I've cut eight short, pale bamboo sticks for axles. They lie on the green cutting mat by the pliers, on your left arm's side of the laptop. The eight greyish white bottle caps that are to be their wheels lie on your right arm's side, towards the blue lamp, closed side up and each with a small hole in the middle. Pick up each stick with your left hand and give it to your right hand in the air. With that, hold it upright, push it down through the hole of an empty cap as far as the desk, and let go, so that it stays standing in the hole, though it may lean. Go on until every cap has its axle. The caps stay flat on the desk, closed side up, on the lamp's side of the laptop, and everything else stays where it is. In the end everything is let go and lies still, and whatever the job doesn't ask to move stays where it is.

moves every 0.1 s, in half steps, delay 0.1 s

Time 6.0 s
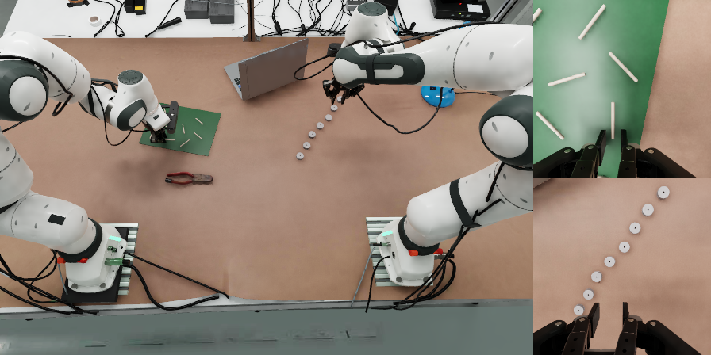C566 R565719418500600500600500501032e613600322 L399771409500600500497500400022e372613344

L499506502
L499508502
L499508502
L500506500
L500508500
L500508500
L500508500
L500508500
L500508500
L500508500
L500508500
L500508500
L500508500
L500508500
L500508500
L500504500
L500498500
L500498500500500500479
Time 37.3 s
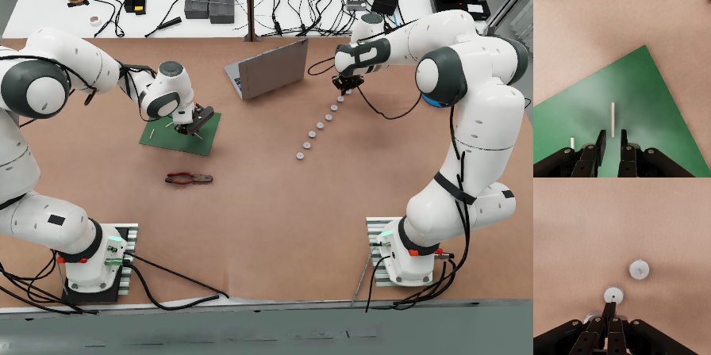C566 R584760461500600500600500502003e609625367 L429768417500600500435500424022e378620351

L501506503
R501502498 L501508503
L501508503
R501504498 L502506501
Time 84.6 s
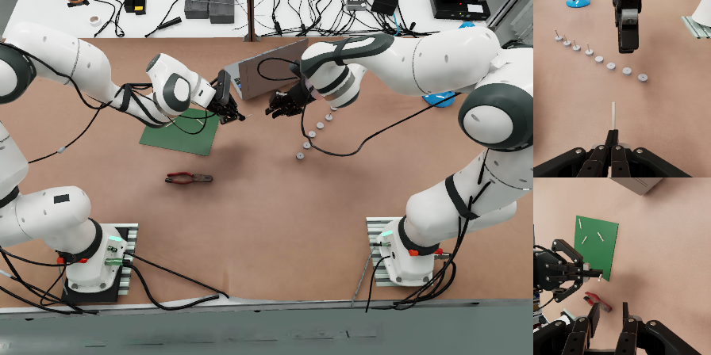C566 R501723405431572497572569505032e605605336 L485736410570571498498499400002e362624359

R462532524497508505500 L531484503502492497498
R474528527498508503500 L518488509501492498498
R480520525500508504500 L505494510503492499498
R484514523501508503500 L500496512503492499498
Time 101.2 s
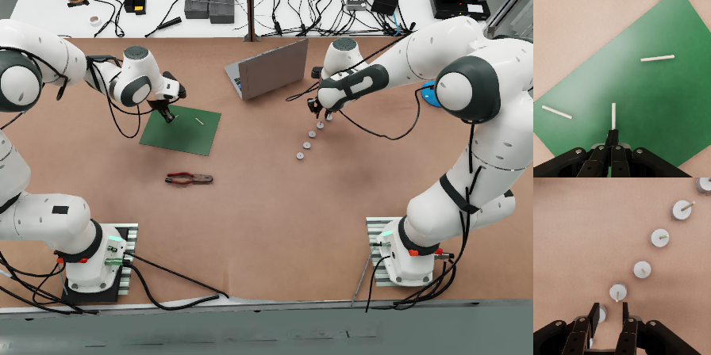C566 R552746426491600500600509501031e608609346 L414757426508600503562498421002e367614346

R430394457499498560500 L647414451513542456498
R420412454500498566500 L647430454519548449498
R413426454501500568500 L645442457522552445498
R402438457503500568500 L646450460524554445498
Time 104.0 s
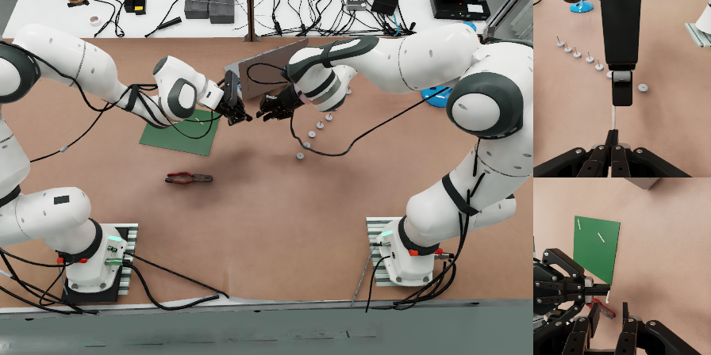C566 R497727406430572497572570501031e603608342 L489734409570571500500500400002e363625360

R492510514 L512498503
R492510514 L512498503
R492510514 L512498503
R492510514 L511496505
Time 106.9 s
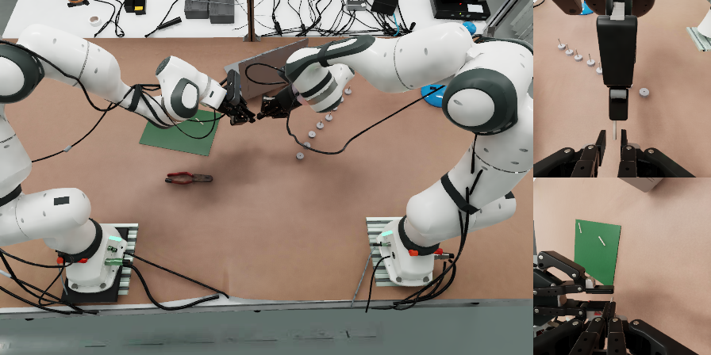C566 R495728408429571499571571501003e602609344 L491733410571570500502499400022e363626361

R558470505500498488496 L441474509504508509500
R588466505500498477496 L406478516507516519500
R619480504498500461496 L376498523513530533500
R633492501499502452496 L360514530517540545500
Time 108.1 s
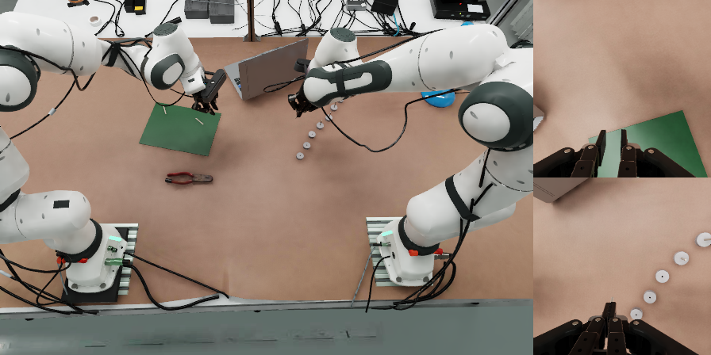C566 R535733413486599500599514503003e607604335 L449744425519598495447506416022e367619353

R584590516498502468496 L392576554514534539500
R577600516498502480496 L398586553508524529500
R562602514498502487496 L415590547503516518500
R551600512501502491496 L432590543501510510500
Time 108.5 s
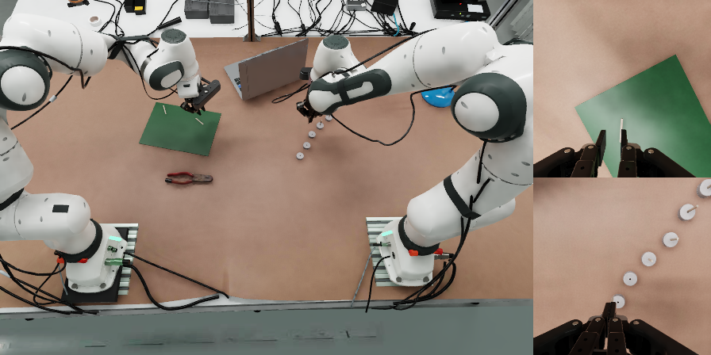C566 R546744414497600499600503503003e606607340 L435754430503600499436501423022e369622356

R535584507501502494496 L456576534501508505500
R523568505503502495496 L472562527501506505500
R516548505503502495496 L482544522504506505500
R514534504503502495496 L488530521504506505500
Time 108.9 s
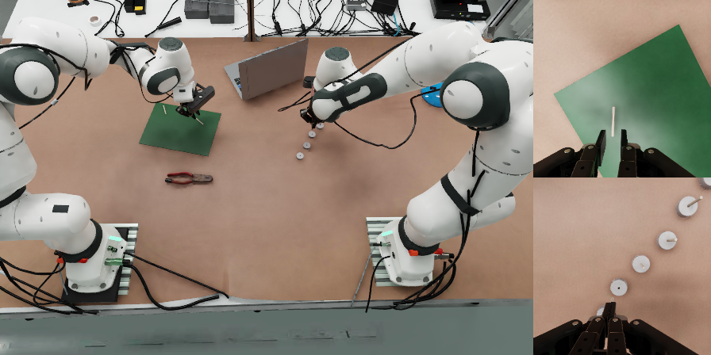C566 R549755415497600498600503503003e605610347 L430764433503600497435500424022e368626361

R512524503503502495496 L489520519506506506500
R512518503503502495496 L488514516505506508500
R512516503503502495496 L486512515505506508500
R512518503503502495496 L486514515505504508500
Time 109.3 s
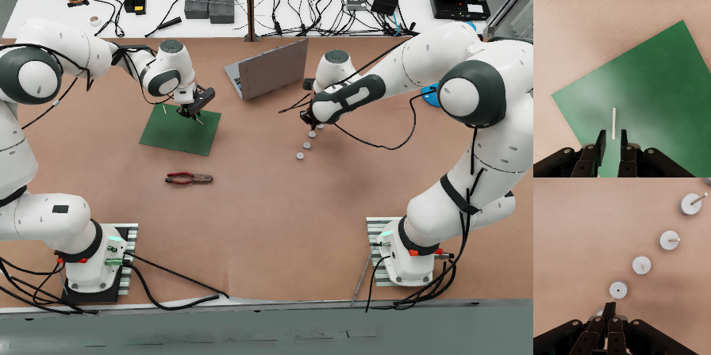C566 R549756415497600498600503503003e605611348 L431765433503600497434500424022e368627362

R512518503503502495496 L483514516503504507500
R512520503503502495496 L483514516503504507500
R513520501503502495496 L483516516504504505500
R513520501504502493496 L484516514504504505500
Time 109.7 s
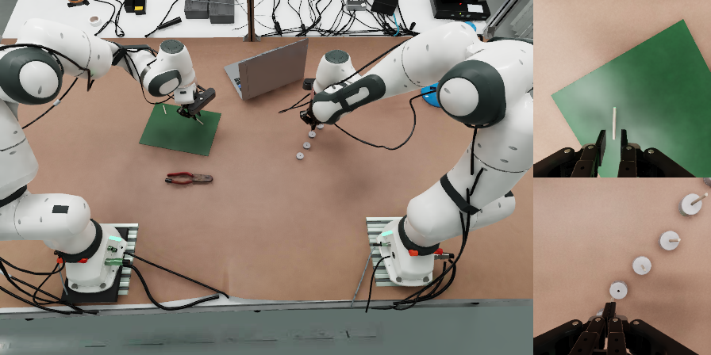C566 R549756415497600498600503503003e605611348 L431765433503600497434500425022e369627362

R513520501504502493496 L486516515504504505500
R513520501501502494496 L484516514503504507500
R512520500 L484516514503504507500
R513518501 L484516514503504507500
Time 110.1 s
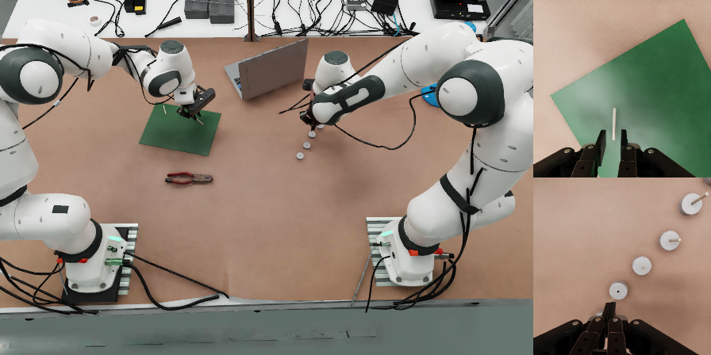C566 R549757415498600499600502502003e605611348 L431766433503600498434500425022e369628362

R512518503 L486516515505504508500
R512518503 L488514512504502505500
R512518503 L495512509
R510518503 L499508506
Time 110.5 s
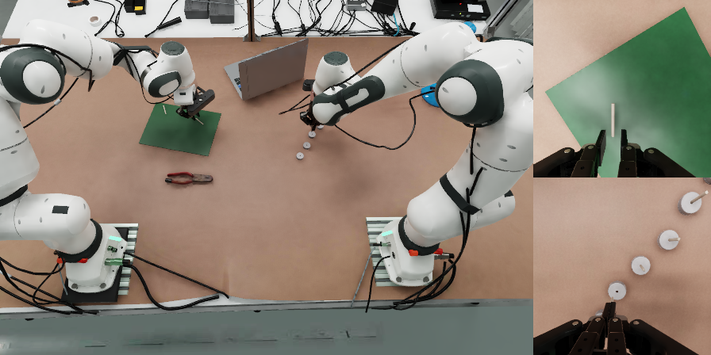C566 R550758415499600499600501502003e605611349 L429767434501600498433499426022e369629363

R505514503 L497506505
R502508501 L497504505
R499504502 L497504505
L497504505
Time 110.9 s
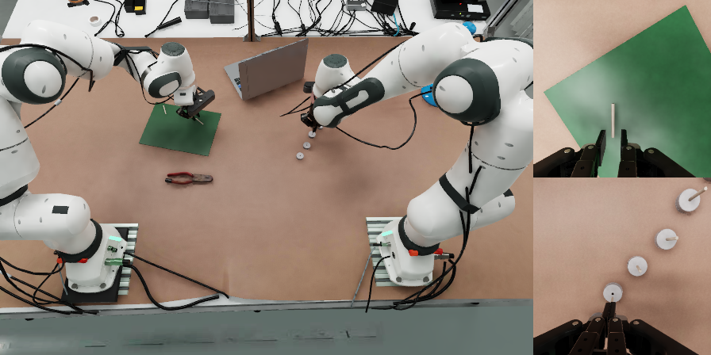C566 R550760415500600499600500502003e604612350 L429768434501600499433499426022e369629363

L499504506
R499500502 L500504504
hold
hold
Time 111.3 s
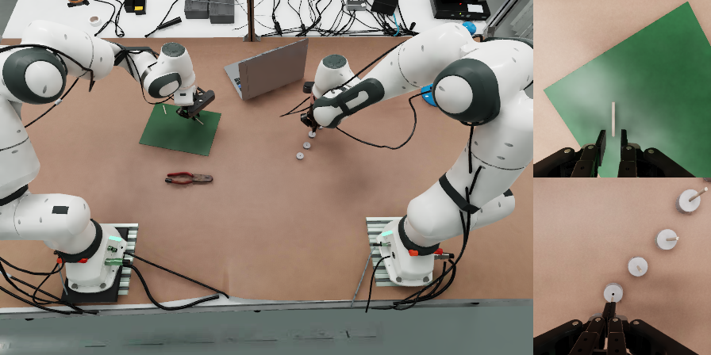C566 R550760415500600499600500502003e604612350 L429768435500600499433500426022e369629363

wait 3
R499502502 L498502499
L498504499
R499504502 L500506500
R498504503 L500508500
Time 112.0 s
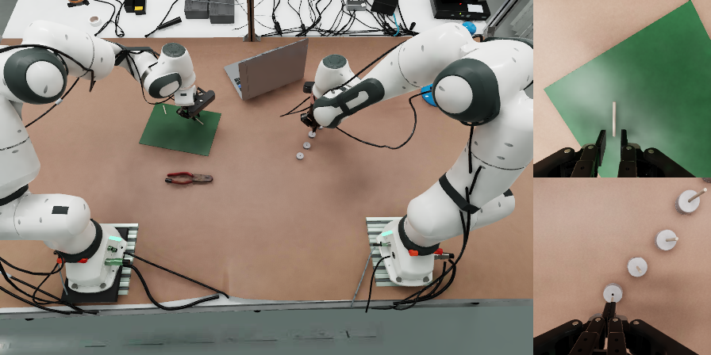C566 R550760415500600499600500502003e604612350 L429769435500600500433500425022e369630364

R499506502 L500506500
R499506502 L500506500
R499506502 L500504500
R498504503 L502504501
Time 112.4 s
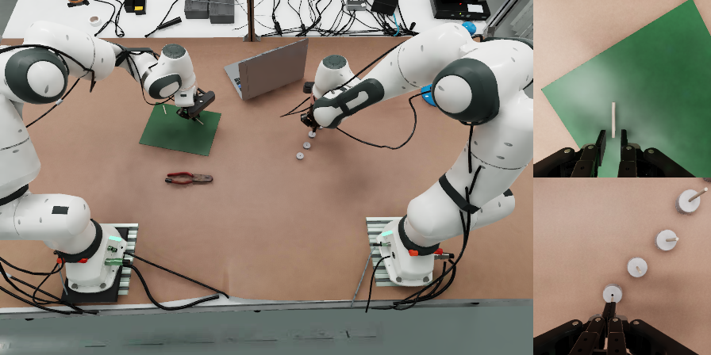C566 R550760415500600499600500502003e604612351 L429770435500600499433500425022e369630364

R498504503
R498504503 L502504501
R497504501
R497506501 L500504500
R499506502
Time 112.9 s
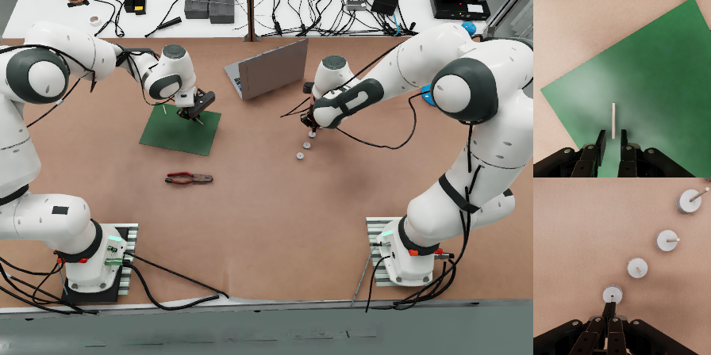C566 R550761415500600499600500502003e604613351 L429770435500600499433500425022e369630364

R499504502 L500504500
R499504502
L500504500
R500502500
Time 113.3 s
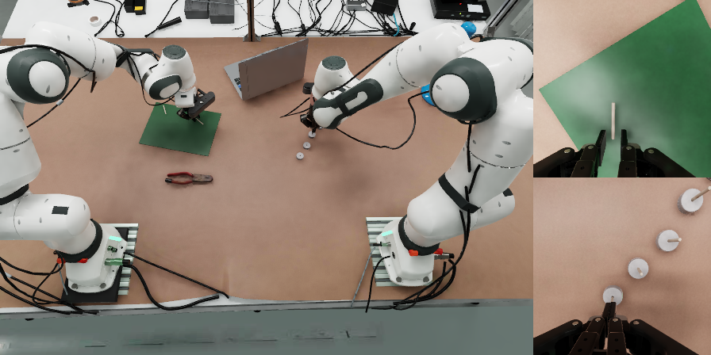C566 R550761415500600499600500502003e604613352 L429771435500600499433500425022e369631364

R500504500
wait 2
R500504500
hold
R500504500
hold
R500506500
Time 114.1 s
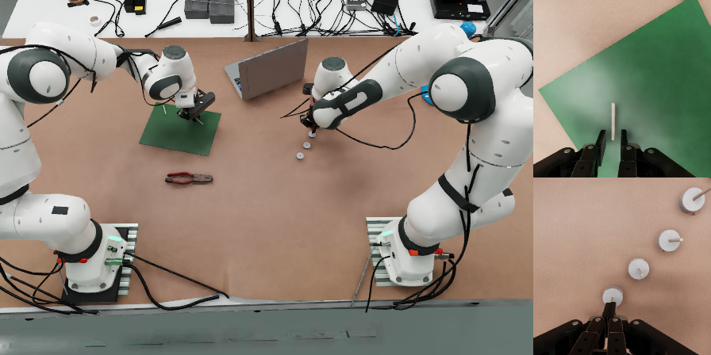C566 R550762415500600499600500502003e604614352 L429771435500600499433500425022e369631364

R500508500
R500510500
R500510500
R500510500
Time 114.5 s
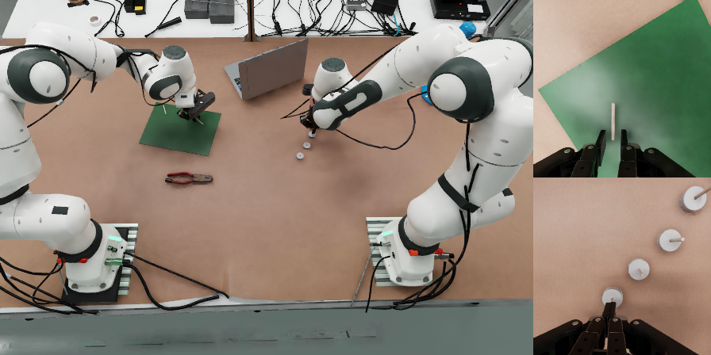C566 R550763415500600499600500502003e603614353 L429771435500600499433500425022e369631365

R500508500
R500506500
R500506500
R500504500
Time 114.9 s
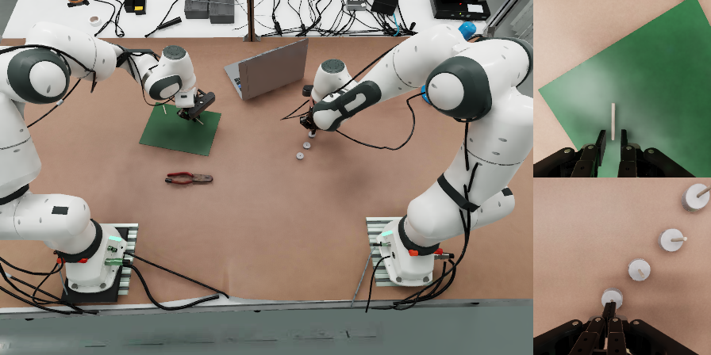C566 R550765415500600499600500502003e603615354 L429771435500600499433500425022e369631365

R500504500
R499504502
R500506500
R500506500
R500506500
R500506500
R500506500
R500504500
R500504500
R500504500
R500504500
R500502500
R501498498
R501498498500500500528 L500500500500500500479
R501498498500500500528 L500500500500500500479
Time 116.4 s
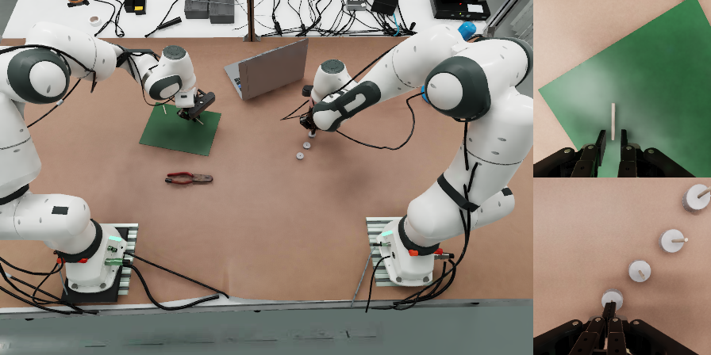C566 R550765416500600499600500502010e603615354 L429771435500600500433500425012e369631365

R501498498500500500528 L500500500500500500481
R500496500500500500515
R500492500
R499490502
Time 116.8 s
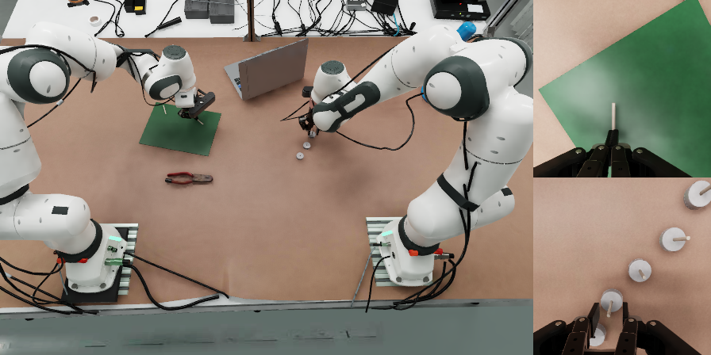C566 R550766415500600499600500502032e603615354 L429771435500600499433500425002e369631365

R500490500
R501490498
R502492497
R502492497
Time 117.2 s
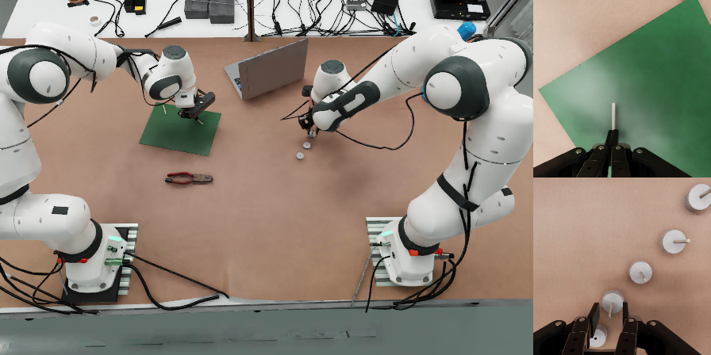C566 R550765416500600500600500501032e603615354 L429771435500600499433500425002e369631365

R503492495
R503492495
R503478495 L500484500
R504464493 L500468500
R500432493499500502500 L513436494499498497498
R498404492500500504500 L527406483496494495498
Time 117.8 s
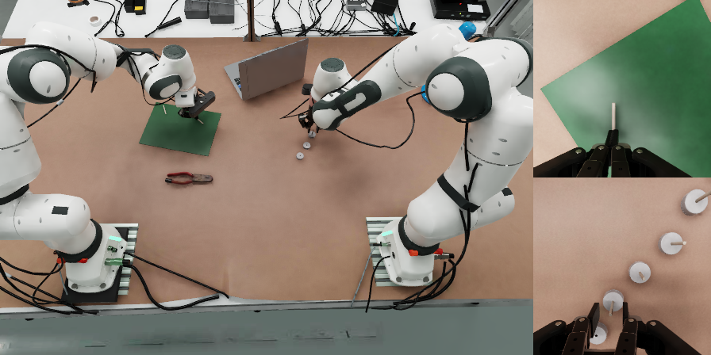C566 R549760417500600500600500502032e604612350 L431769436501600501433501425002e369629363

R486386489499500521500 L548392468490484485498
R476380485498498534500 L559386454486476477498
R465388481498498550500 L569398444482466468498
R460400478498498557500 L572414436479462461498
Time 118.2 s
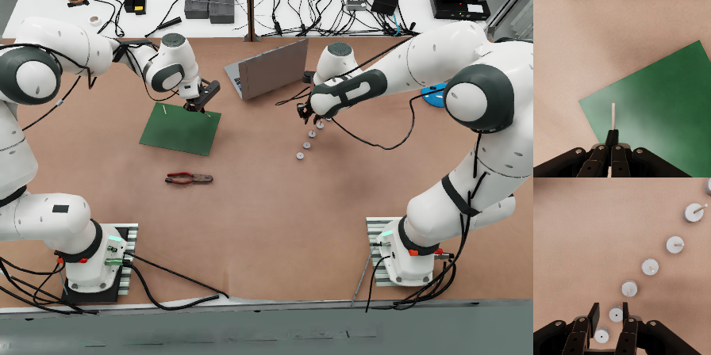C566 R543744416485599499599515501032e607607341 L441756435513599498442506419002e368626361

R446414477499498563500 L576430429478456456498
R435424479503500565500 L581440432478452452498
R425434480504500563500 L584446432477450449498
R417442482502500562500 L585450433477450449498
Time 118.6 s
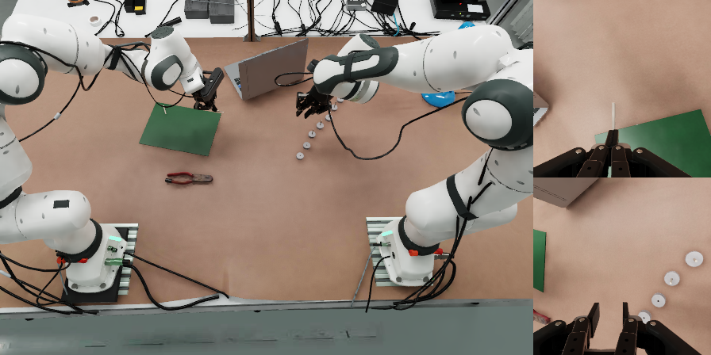C566 R531730412452588498588548501032e609603332 L456747428538592493463508407002e363624358

R412452484500500554500 L589454435479452450498
R404458489501500548500 L595458436478452452498
R395470495501502533500 L599462436480458455498
R385480500502502520500 L603466438481462458498
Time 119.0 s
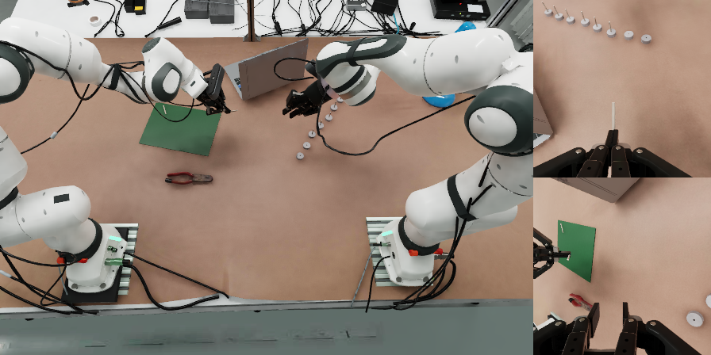C566 R517723408433574498574567502032e608603331 L471739420560580498488506401002e359624359

R389500505500502512500 L592470446484472469498
R395520511500504507500 L581474451487482478498
R419532518499506506500 L560478464491490488498
R439538524497508505500 L545482471494494494498
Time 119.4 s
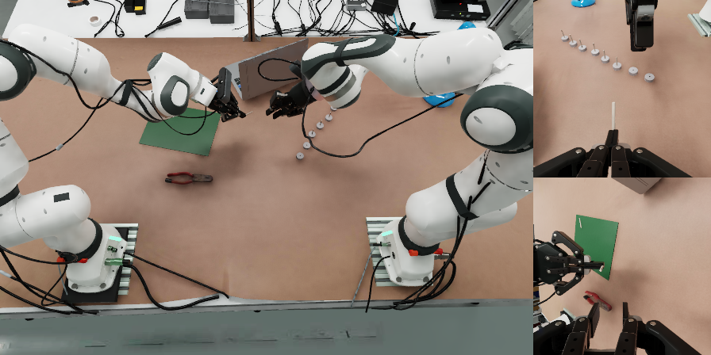C566 R502722405431572497572569505032e606605334 L484736414570572501499501400002e358628362

R460534527497510505500 L531486479495496497498
R473528528497510505500 L523486486
R482520526500508504500 L512490491
R485514524500508504500 L506492494
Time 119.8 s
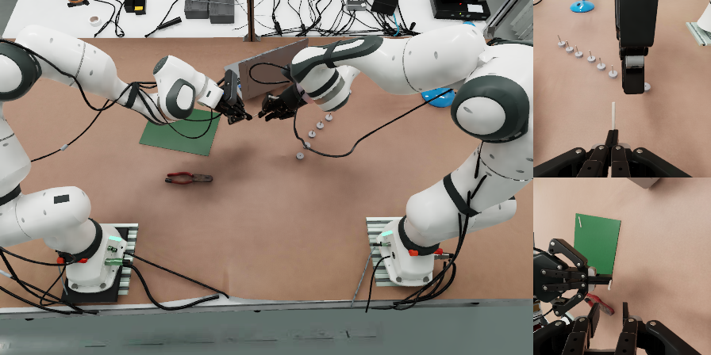C566 R498726405430572496572570503032e604607340 L489735411571571500500500400002e360628363

R488512521501506503500 L503492495
R488510521501506503500 L503494495
R489512519501506503500 L503494495
R489514519501506503500 L504492493
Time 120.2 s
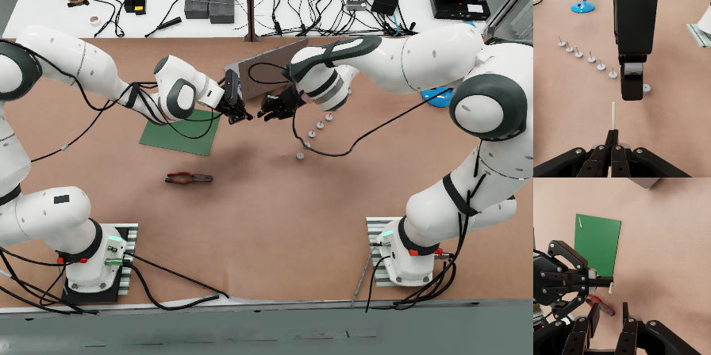C566 R498725405430571496571570503032e604607340 L489735411571571500501499400002e361628363

R490514520501506503500 L503492495
R489516522501506503500 L500494496
R489514522501506503500 L498496499
R489516522501506503500 L498498499
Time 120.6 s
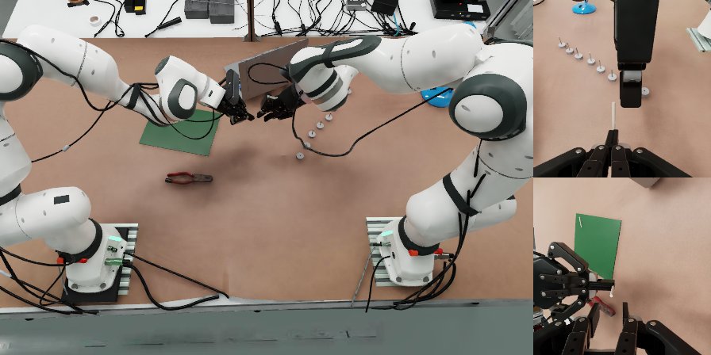C566 R497726405430571496571570503032e604607341 L490734410571570500502498400002e361628363

R488516521501506503500
R489516519501506503500
R489516519501506503500 L497498501
R490514520501506503500 L497498501
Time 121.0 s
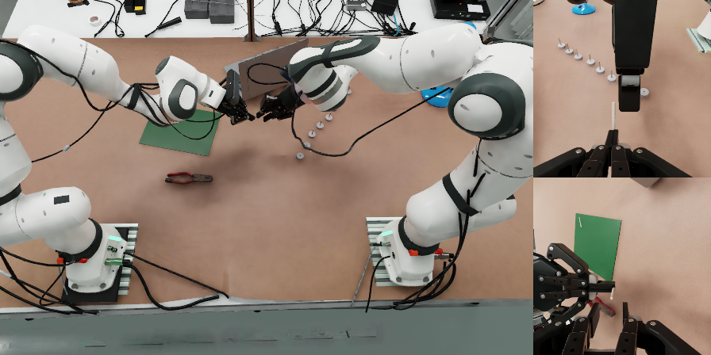C566 R497726405430571496571570503032e603608341 L491734410572570500502498400002e362628362

R489514522501506503500
R489514522501506503500 L498498499
R489514522501506503500
R490514517501506503500
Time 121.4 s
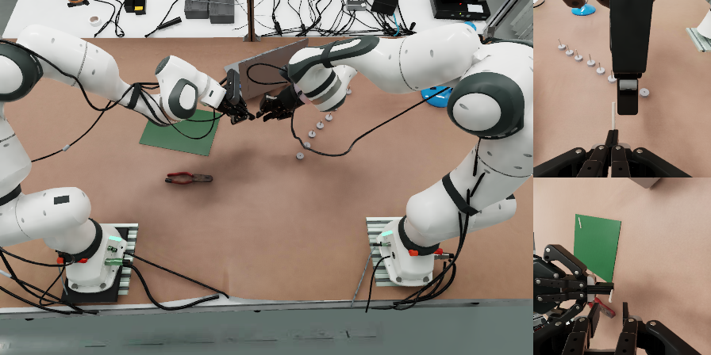C566 R497727406430571497571570502032e603608342 L491733410571570500501499400002e362627362

R491512511 L498504496
R494508506 L498504496
R496502502 L498506496
L499504497
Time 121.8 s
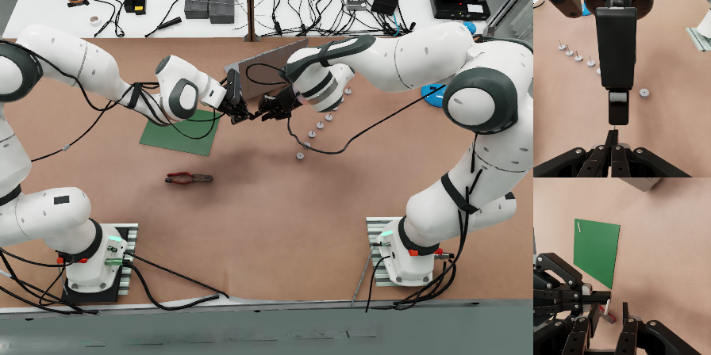C566 R495729408429571498571571500032e603610345 L491733410571570500501499400002e362627362

R501494498 L499504497
R502492497
R504494498
R504494498
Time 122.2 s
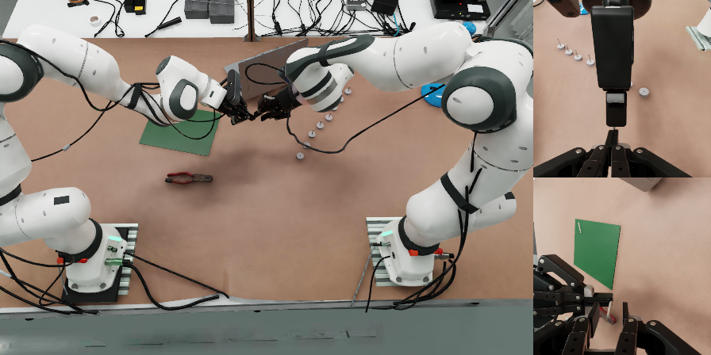C566 R495729408429570498570571501032e602610346 L491733410571571500501499400002e363627362

R505494499
R504494498
R504494498
R504496498
R505498496
R505500496
R506502494
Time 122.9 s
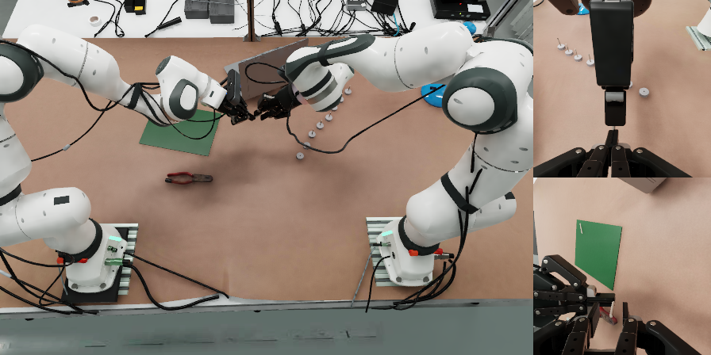C566 R495728409429570499570571501032e602610345 L491733410571571500501499400002e363627362

R506504494
R506504494
R505502496
R504502498
hold
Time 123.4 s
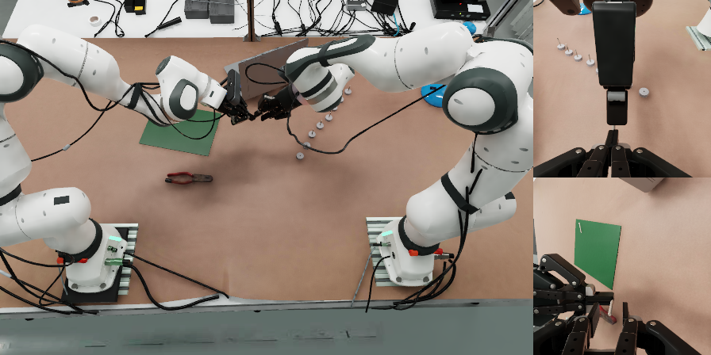C566 R495729408429571499571571501032e602610345 L491733410571571500501499400002e363627362

hold
hold
hold
R500500500500500500468
R500500500500500500468
